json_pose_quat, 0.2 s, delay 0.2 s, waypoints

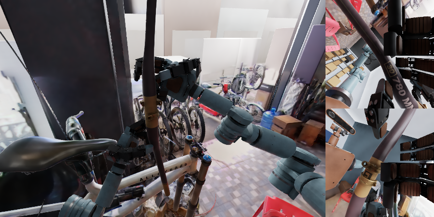R 400 -79 1617, -70 71 0, -71 -70 4, 56, tips -74 -69 111, -85 -135 118, -62 -147 116, -14 -82 62, 5 -92 53. L 388 -82 1414, -59 -81 0, 76 -56 32, 28, tips -72 79 103, -75 123 111, -47 120 105, -12 82 60, 8 92 53. Base. Head -15 25. Camera 43 -13 1697, 87 -23 -44, -26 -96 -1
{"right": {"position": [0.400, -0.079, 1.617], "rotation": [0.259, -0.646, 0.285, 0.658], "gripper": 0.056, "thumb": [-0.074, -0.069, 0.111], "index": [-0.085, -0.135, 0.118], "middle": [-0.062, -0.147, 0.116], "ring": [-0.014, -0.082, 0.062], "little": [0.005, -0.092, 0.053]}, "left": {"position": [0.388, -0.082, 1.414], "rotation": [0.419, 0.674, 0.213, -0.570], "gripper": 0.028, "thumb": [-0.072, 0.079, 0.103], "index": [-0.075, 0.123, 0.111], "middle": [-0.047, 0.120, 0.105], "ring": [-0.012, 0.082, 0.060], "little": [0.008, 0.092, 0.053]}, "base": [0.000, 0.000, 0.000], "head": [-0.262, 0.440]}

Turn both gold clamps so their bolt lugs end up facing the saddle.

{"right": {"position": [0.393, -0.072, 1.616], "rotation": [0.259, -0.651, 0.289, 0.653], "gripper": 0.058, "thumb": [-0.074, -0.070, 0.111]}, "left": {"position": [0.388, -0.082, 1.415], "rotation": [0.415, 0.674, 0.218, -0.571], "gripper": 0.000, "thumb": [-0.073, 0.080, 0.103], "index": [-0.076, 0.124, 0.112]}, "base": [0.000, 0.000, -0.001]}
